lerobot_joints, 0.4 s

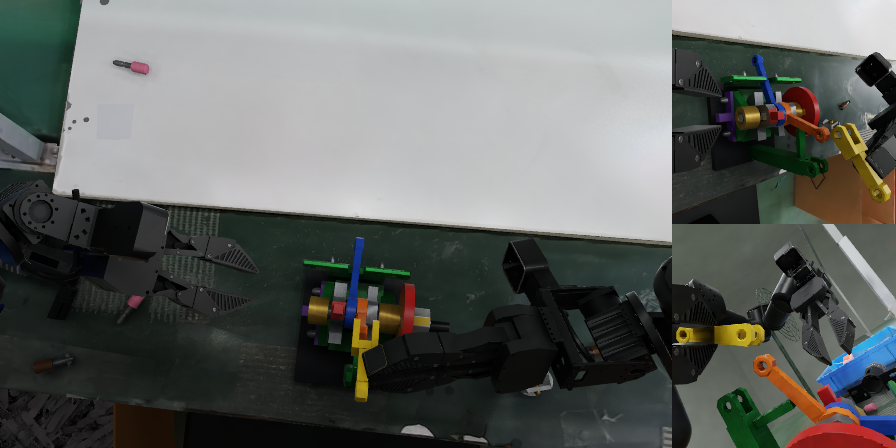R joints -98 -65 141 -116 -160 53 36, 188 -33 216, -22 97 12, -55 -2 -83, 14. L joints 0 79 -10 -138 37 28 -56, 267 125 134, -8 -71 -70, -99 11 0, 28. Camera 203 9 893, 18 2 -98, 9 -100 0
{"right_j1.pos": -98.4, "right_j2.pos": -64.9, "right_j3.pos": 141.0, "right_j4.pos": -115.6, "right_j5.pos": -159.8, "right_j6.pos": 52.6, "right_j7.pos": 36.2, "right_grip.pos": 13, "left_j1.pos": 0.4, "left_j2.pos": 78.7, "left_j3.pos": -10.0, "left_j4.pos": -138.1, "left_j5.pos": 36.5, "left_j6.pos": 28.2, "left_j7.pos": -56.2, "left_grip.pos": 26}

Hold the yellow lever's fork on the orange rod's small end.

{"right_j1.pos": -95.9, "right_j2.pos": -64.2, "right_j3.pos": 140.8, "right_j4.pos": -116.0, "right_j5.pos": -159.2, "right_j6.pos": 50.8, "right_j7.pos": 38.2, "right_grip.pos": 0, "left_j1.pos": 0.4, "left_j2.pos": 78.7, "left_j3.pos": -10.0, "left_j4.pos": -138.1, "left_j5.pos": 36.5, "left_j6.pos": 28.2, "left_j7.pos": -56.2, "left_grip.pos": 27}
